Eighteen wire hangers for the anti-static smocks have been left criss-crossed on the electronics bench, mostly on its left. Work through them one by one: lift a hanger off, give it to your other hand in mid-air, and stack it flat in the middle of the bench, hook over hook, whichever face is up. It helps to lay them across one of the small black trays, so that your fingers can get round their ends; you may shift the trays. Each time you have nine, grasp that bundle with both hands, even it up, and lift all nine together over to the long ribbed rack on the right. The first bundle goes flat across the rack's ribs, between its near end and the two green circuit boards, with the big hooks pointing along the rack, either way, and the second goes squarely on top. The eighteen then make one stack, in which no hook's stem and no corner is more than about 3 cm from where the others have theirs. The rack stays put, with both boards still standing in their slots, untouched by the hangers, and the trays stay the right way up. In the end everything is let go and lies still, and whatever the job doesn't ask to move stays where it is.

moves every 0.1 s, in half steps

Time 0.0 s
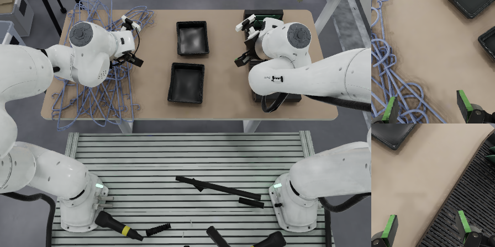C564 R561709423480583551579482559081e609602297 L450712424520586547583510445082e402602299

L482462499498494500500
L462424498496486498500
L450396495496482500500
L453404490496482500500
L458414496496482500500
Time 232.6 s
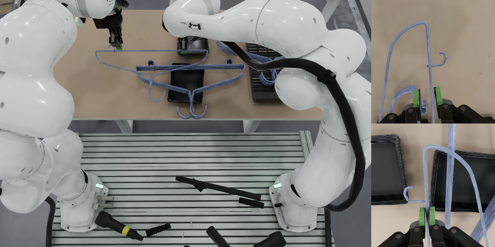C564 R501712430500600500502500400004e577619339 L440701427498600499498501600020e424605312

L508500460
R522500493 L512496451
R543502488 L519494449
R559500485 L515498449
R555500485 L510500451
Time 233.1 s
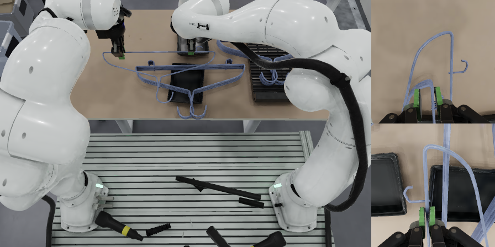C564 R510712428501600500501500400004e582616336 L443701415498600499498501600020e432607301

R551502485 L506496470
R551502483500500498495 L503498490
R553500485
R553500485
R555502487
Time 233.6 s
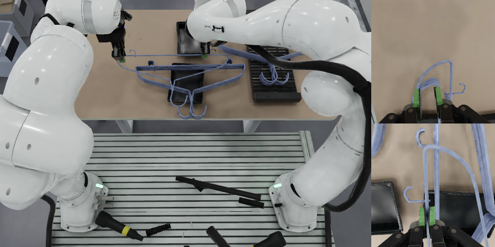C564 R523712424502600499501499400004e588611330 L444701412498600499498501600020e434608297

R555504485
R530502490
R526502493
R526504493502500500495
R536504492
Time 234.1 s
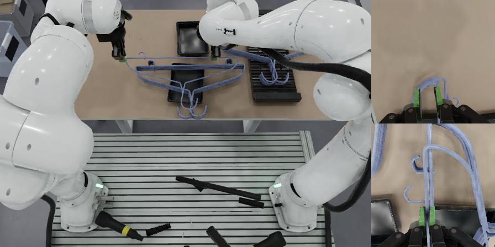C564 R532713422502600500501500400004e592608326 L444700412498600499498501600020e434608297

R522500493
R514500495
R514502497
R520502497
R518502497
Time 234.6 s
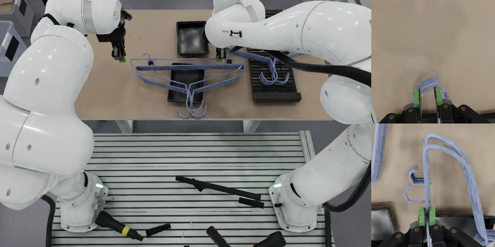C564 R537714420501600500501500400004e595607323 L444700412499600499498501600020e434608297

R514502497
R514502497
R516502497
R510500497
hold
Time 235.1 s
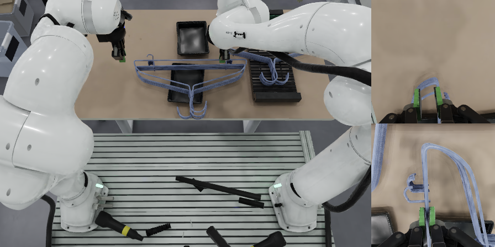C564 R539714420501600500501500400004e596606322 L444700412499600499498501600020e434608297

hold
hold
hold
R500512500 L502506500500502494513
R502524502 L506512500499502488513
R502530502500498498495 L508516500501500484522
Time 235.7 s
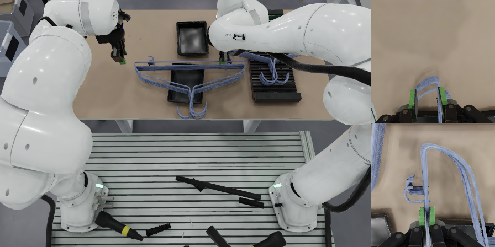C564 R540717420502600500501500400004e596606323 L444702412504600499499501600032e433608297

R500524504 L510516501501500486513
R498514502 L512514501501500486524
R500512502 L512514501499500486516
R500508500 L510514501499500484525
R500504502 L508514502499500486519
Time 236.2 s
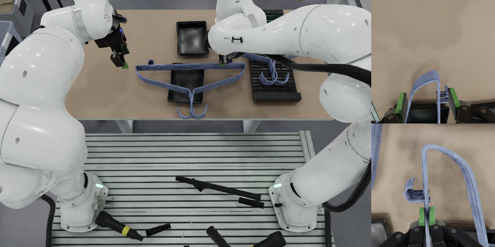C564 R540720420502600500502500400004e595607324 L447705412517599500499501600064e430606298

R500500502500500500515 L510514501501500486522
R500502502500500500515 L510514501501502486513
R500502500500500500515 L510516499499502484512
R500502500500500500507 L508516502499500486500
R500482500 L508514502501500486500
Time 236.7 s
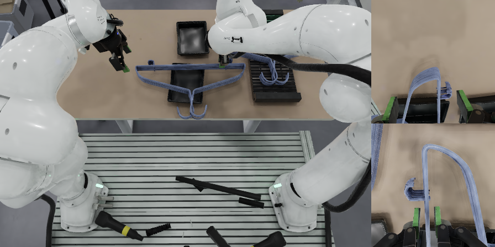C564 R540720420502600500502500400019e595607324 L449709412529596500499500600082e426605300

R500464500 L510514501501500486500
R522458493499502510512 L510516499499500486500
R541470486499502518511 L508518502499500488500
R555494483499500524532 L506520502500500494500
R549502481499500524524 L506522500
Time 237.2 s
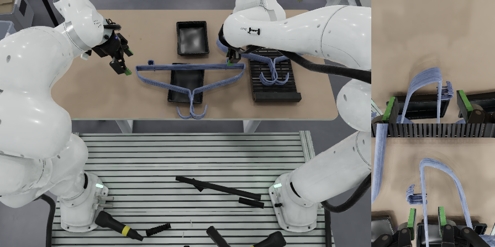C564 R548713418490599500501500400035e601604317 L450713412537593500499500600082e423604302

R543506482499500524540 L506522502
R549504485501500522537 L504522502
R527502489501500514529 L502514502
R521502489501500512525 L502506502
R520502491499500512517
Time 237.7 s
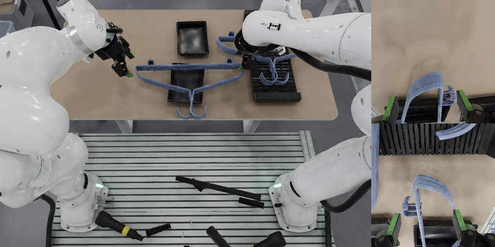C564 R556714415475597500500500400077e607603311 L451716412537593500499500600082e422604304

R533504488499500514508
R522500493501498510500
R510502494500498508500
R510504494500500508500
R514506493500500508500
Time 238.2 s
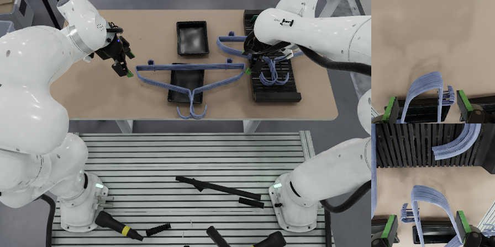C564 R562715414468595500501500400081e609603309 L451717412537593500499500600082e422604305

R512504493500500508500
R510504496500500506500
R514504495500500506500
R510502496500500506500
R502500496
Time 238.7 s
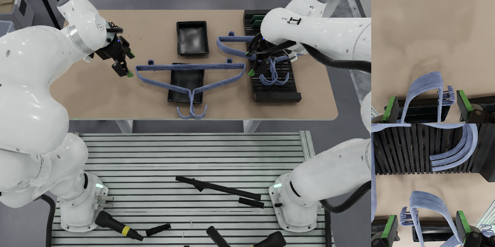C564 R565716413463593500501500400081e610603308 L451717412537593500499500600082e422604305

hold
hold
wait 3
R492520500 L508520498
R486542501 L518540495
R480558503 L522556497
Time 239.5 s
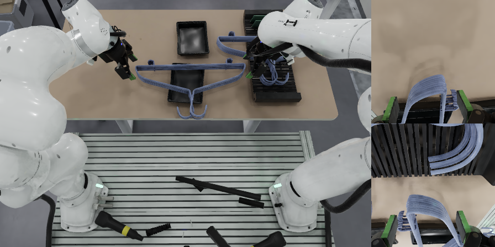C564 R563721413463593499501500400081e609603310 L454722411537593500499501600082e420604307

R478556505 L520552501502498500500
R480542503 L516542503
R486536503 L514538501
R490528503 L510530501
R490524503 L506524502
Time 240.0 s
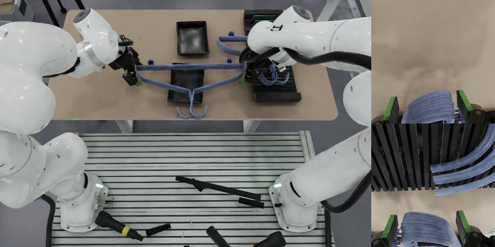C564 R559731413463593500501500400081e605604317 L458731412537593500499500600082e415604316

R494514502 L502512502
R498506502 L500504500
R500500502500498500460 L498502498500498500460
R500500502500498500460 L498502498500498500460
R500500502498500500460 L498500498500500500460
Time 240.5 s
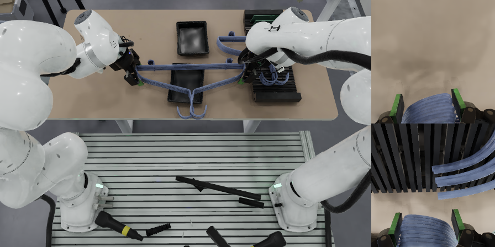C564 R558732413463593500501500400066e604604318 L458732412538593500498500600065e413604317

R500500500500500500460 L500500500502500500460
R500502500500500500460 L500500498500500500460
R500500498500500500460 L500500498500498500460
R500500498500500500460 L500500500500500500460
R500500498500500500460 L500500500500500500460
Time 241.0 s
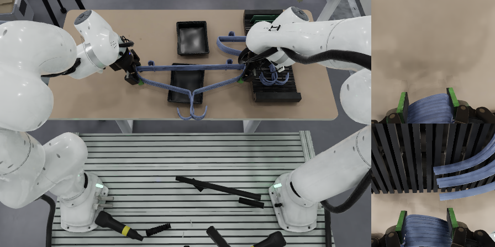C564 R558732413463593499501500400057e604604318 L458732412538593501498500600057e414604316

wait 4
R498492500 L500492500
R498482500 L500482500
R500466500 L500466500
R500452502 L502454502
R502448502 L502450502
R500452502 L502452502
